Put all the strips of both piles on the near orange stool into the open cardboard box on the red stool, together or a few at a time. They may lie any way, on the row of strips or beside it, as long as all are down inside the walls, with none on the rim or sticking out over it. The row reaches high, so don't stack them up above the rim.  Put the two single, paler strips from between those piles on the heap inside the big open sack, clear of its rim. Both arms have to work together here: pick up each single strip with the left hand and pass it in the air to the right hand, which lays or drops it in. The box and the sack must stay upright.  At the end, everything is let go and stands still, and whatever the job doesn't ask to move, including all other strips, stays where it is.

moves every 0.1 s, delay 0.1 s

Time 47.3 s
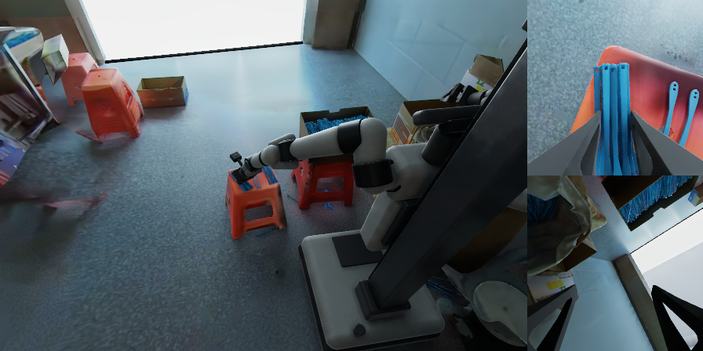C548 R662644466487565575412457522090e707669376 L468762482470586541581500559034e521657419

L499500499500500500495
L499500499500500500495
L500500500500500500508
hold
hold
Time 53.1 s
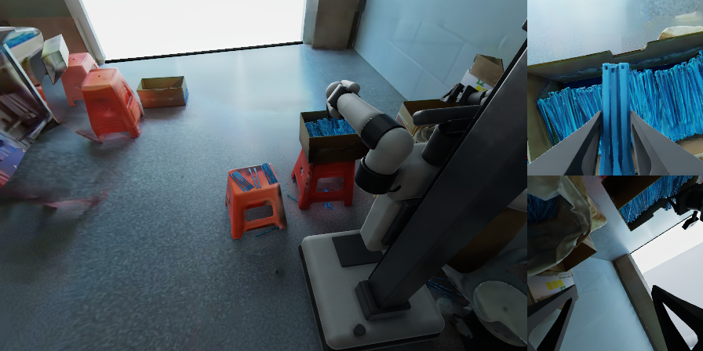C548 R662644466487565575412457522090e707669376 L581705532502585553600500496033e560622438

L514502505
L512503504
L510502503
L509501503
L507501502500501499500
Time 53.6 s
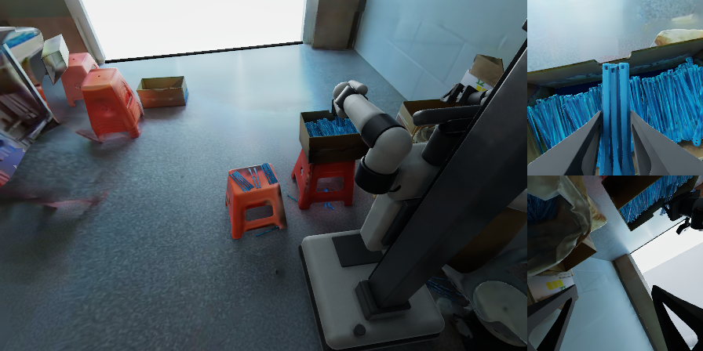C548 R662644466487565575412457522090e707669376 L587704535502585553600500496033e566624439

L506501502
L507501503
L508501503
L509501502
L507500502
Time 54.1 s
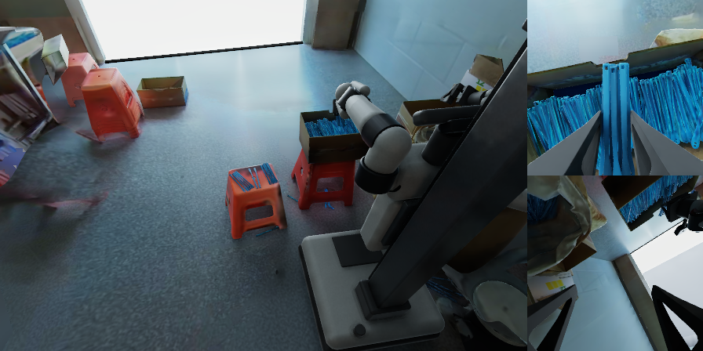C548 R662644466487565575412457522090e707669376 L588705535501585553600501496033e568625440

L504500501
L504500501
L504500501
L504501501
L503501501
L502500501
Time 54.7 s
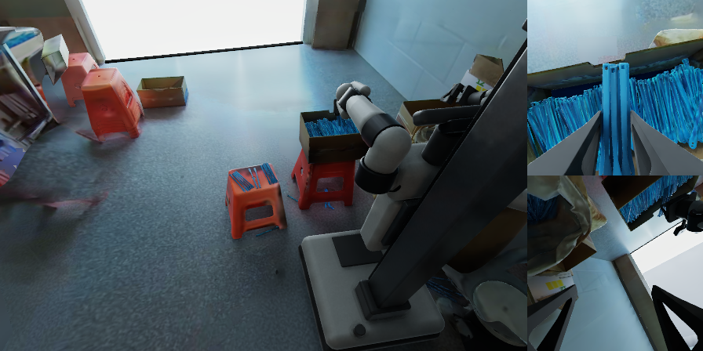C548 R662644466487565575412457522090e707669376 L589705535502585553600501496033e569625440

L502499501
hold
hold
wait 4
L500505500501498499500
L500510499501497498500
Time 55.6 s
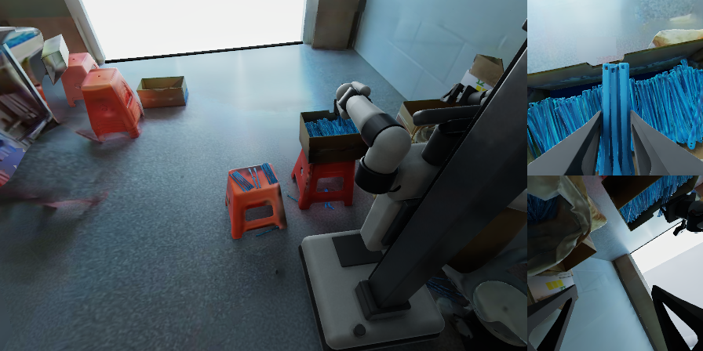C548 R662644466487565575412457522090e707669376 L589705536502585553600500496033e569626440

L498517497500496498500
L497522495499496499500
L497523495499497499500
L497520497
L496517499
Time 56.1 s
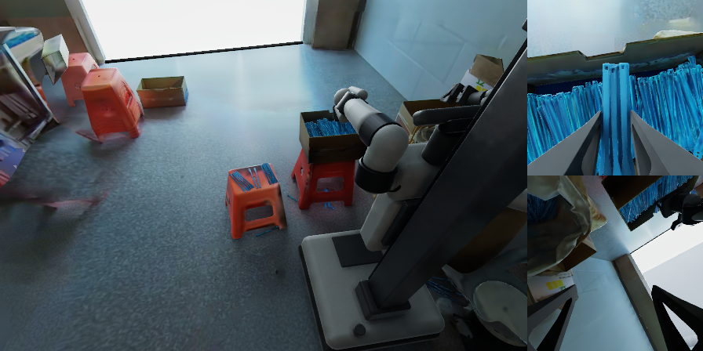C548 R662644466487565575412457522090e707669376 L590713535505584553600495500033e568630441

L497517499
L498515499
L499512499
L499506500500499501514
L499503500500499501512
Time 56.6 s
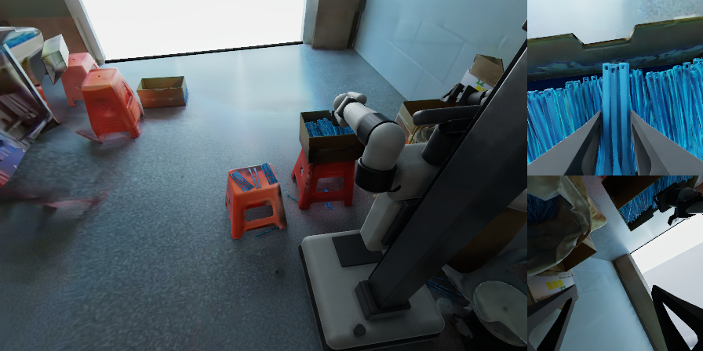C548 R662644466487565575412457522090e707669376 L590719535504585553600495501036e569634441

L499501500500499501506
L498502499
L497502499
L497501499
L498492499500501501500
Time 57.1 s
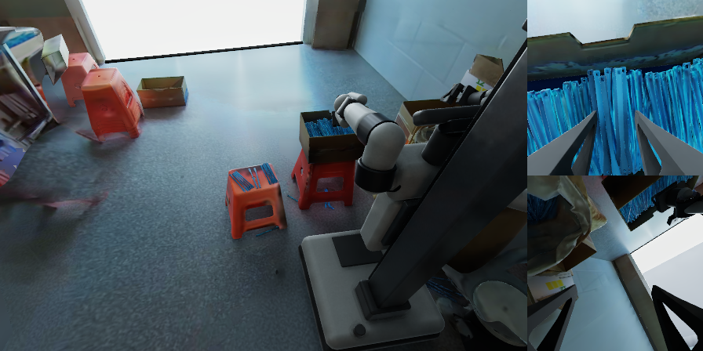C548 R662644466487565575412457522090e707669376 L590719535504585553600495501045e570633441

L498483499
L499470496500505502500
L494463494501507503500
L494464492500508504500
L496469491500509503500e480477493
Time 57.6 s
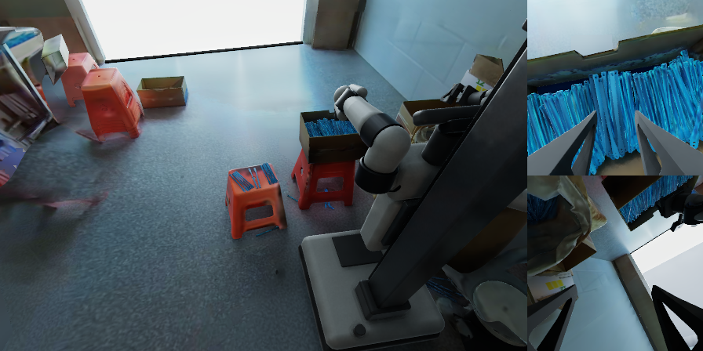C548 R662644466487565575412457522090e707669376 L591708533505584554600498493045e566626440

L499483494500506501500e484489496
L496495498
L496501498
L497501498
L497501498
L497501498
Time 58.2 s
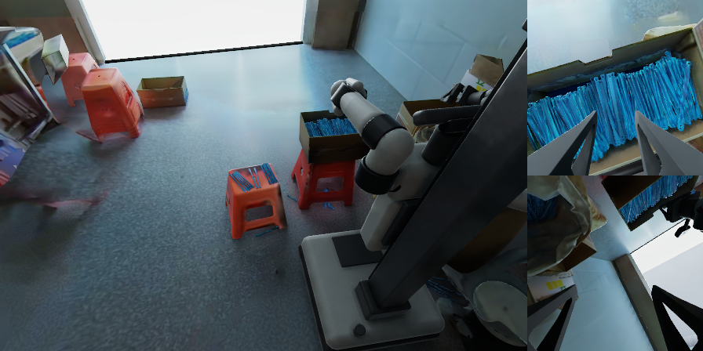C548 R662644466487565575412457522090e707669376 L592702531508584554599499486045e562620438

L497501499
L497501499
hold
hold
hold
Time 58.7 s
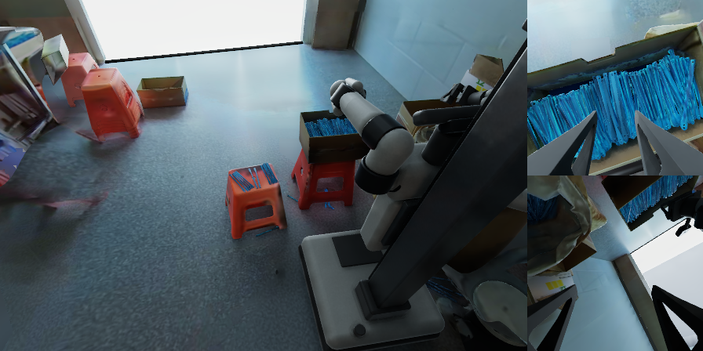C548 R662644466487565575412457522090e707669376 L590702531508584553599499487045e561620438

hold
L489501495500499501500
L477502491500497501500
L465500491501494500500
L461497492502492500500
L472497494502494500500
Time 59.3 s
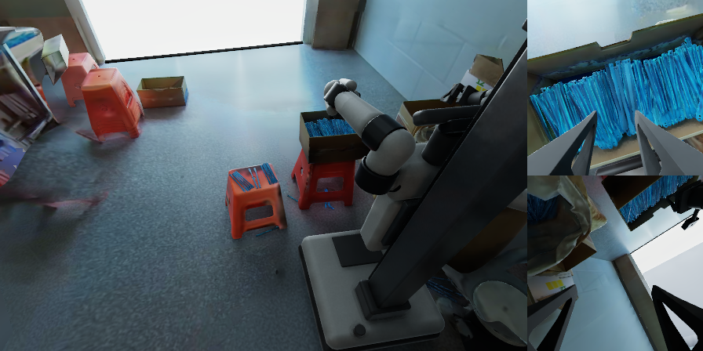C548 R662644466487565575412457522090e707669376 L581704526505585552600500491045e556618436

L475496494502495500500
L471497492502495500500
L463499490502494501500
L473498496502495500500
L477497496502495500500
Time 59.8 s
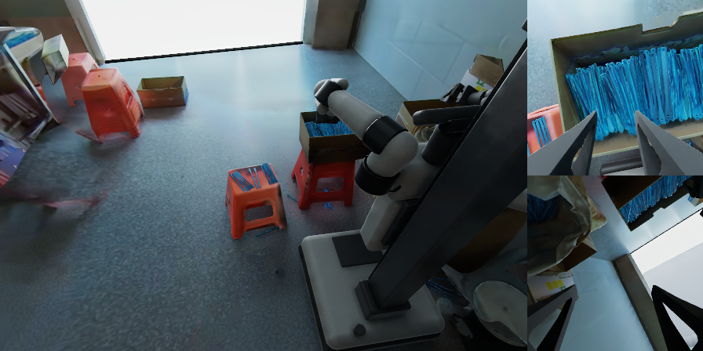C548 R662644466487565575412457522090e707669376 L566705521500585553600500499045e547614431

L473498492502494500500
L466500488501493500500
L471498494501494501500
L475497495502495500500
L473498492502495500500
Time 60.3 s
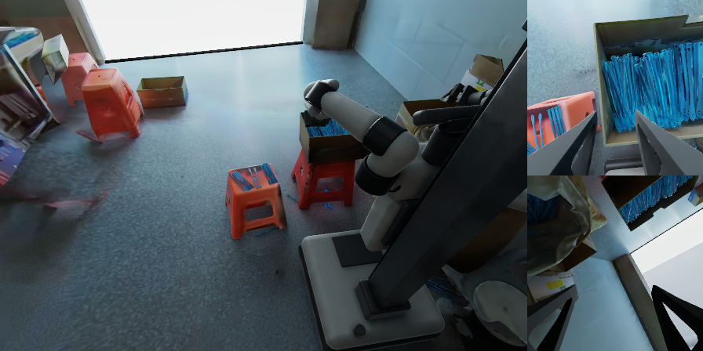C548 R662644466487565575412457522090e707669376 L553706516496585553600500507045e540612427

L466500489502494500500
L473498495502495500500
L478498495502496500500
L476500492502495499500
L469502488502494499500
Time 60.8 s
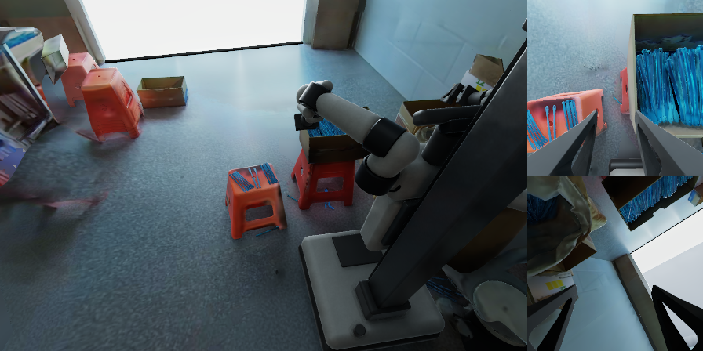C548 R662644466487565575412457522090e707669376 L540707511491584553599501515045e535611422

L475500493502495500500
L480503492501496499500e485504490
L478505490502496499500e483506489
L468509485501494499500
L475506489501495500500
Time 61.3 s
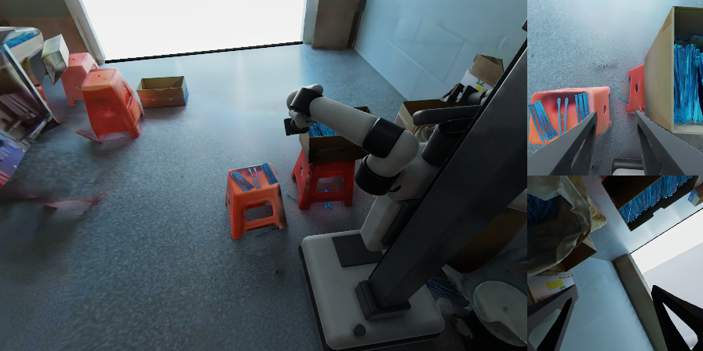C548 R662644466487565575412457522090e707669376 L527708505487584553597500523045e529612417

L481507490501496500506
L480510488502495500506
L475515482501495499500
L480510487501496500500e487507490
L484509489502496499506e488508491
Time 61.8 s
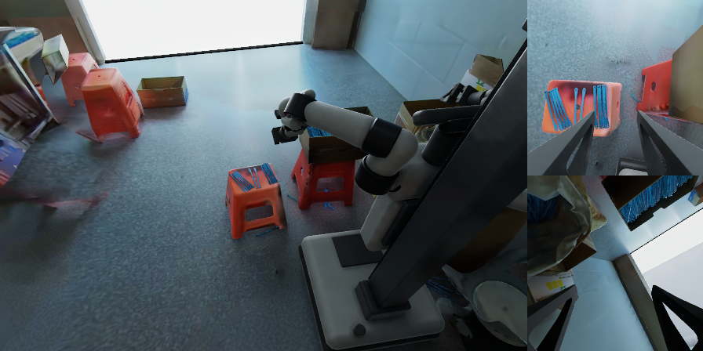C548 R662644466487565575412457522090e707669376 L514714497481584552595502532050e524613413

L483513487502495499506
L477517481501494500500
L481510488501496500500
L483511487501496500505
L480513486502495500505
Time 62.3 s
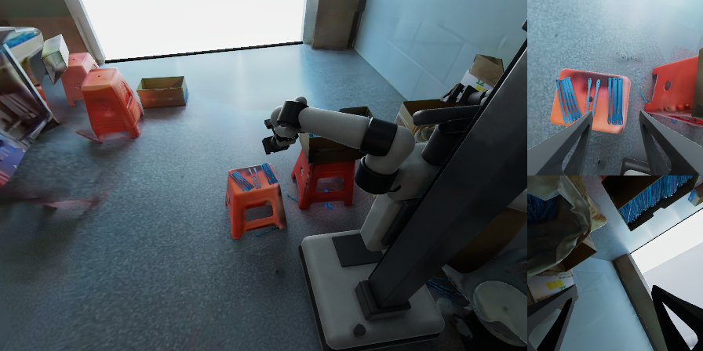C548 R662644466487565575412457522090e707669376 L505719489477583551592501539057e519617409

L475518480501494500500e486514487
L483514485501496499500e487512489
L484512486501495499506
L479513485502494500506
L476516483502494500500
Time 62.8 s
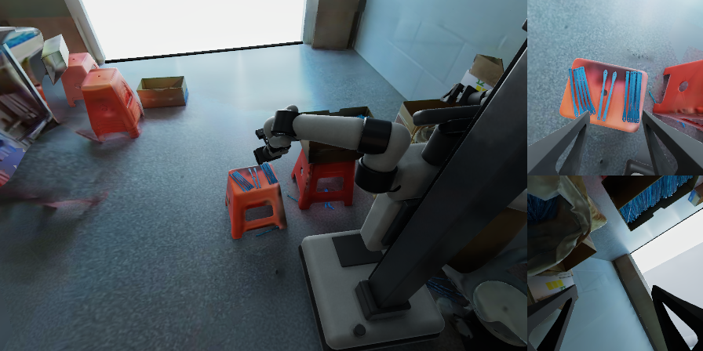C548 R662644466487565575412457522090e707669376 L496727481473583549588501547064e515621405

L481512487501496500500
L480512489502496500505
L478515490503496499505
L478516488502495499500e492514493
L479516492502496500500e492516495
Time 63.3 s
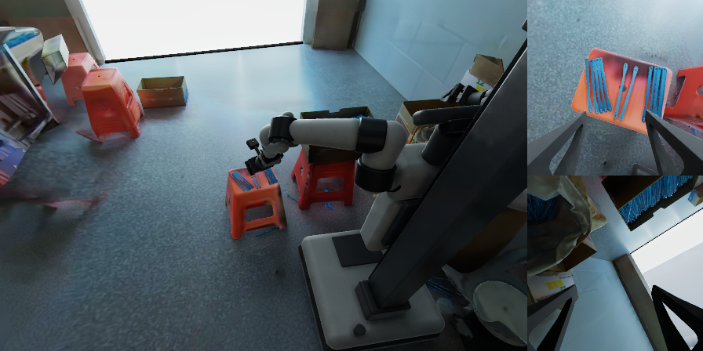C548 R662644466487565575412457522090e707669376 L486735472469583547584501554070e513625403

L482515496502497500500
L483515495501497500500
L492508501
L495505507503499499500
L495505510504500499500
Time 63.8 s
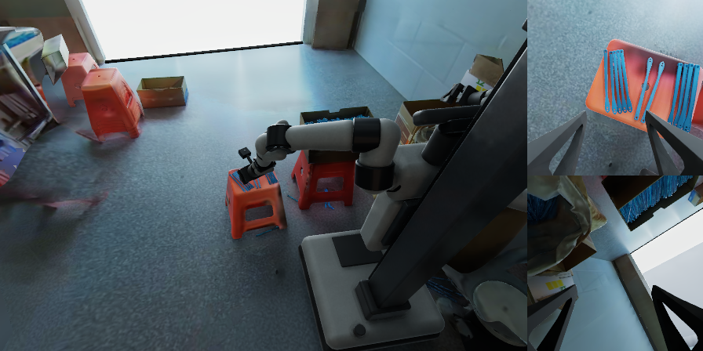C548 R662644466487565575412457522090e707669376 L478741467466583544581503558070e511631402

L495507509503500499500
L498507507
L500503508
L501502508e497507499
L500502510e497508499
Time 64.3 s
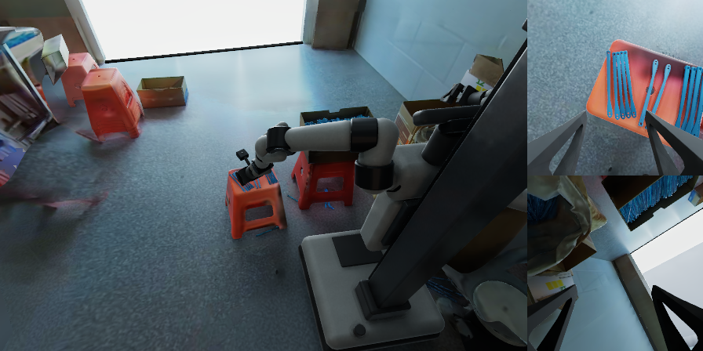C548 R662644466487565575412457522090e707669376 L476744469465582545581502559070e511634404

L499505505
L497508499
L496505502
L497501505
L502500507
